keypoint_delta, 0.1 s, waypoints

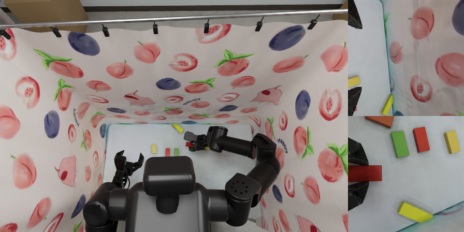R 89 1394 297, -35 93 10, 27 0 96, 29. L -257 1226 233, 12 59 80, 99 -1 -15, 95. Camera 1448, -2 94 34, 100 2 0

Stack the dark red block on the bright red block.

R446501475512500555507500493
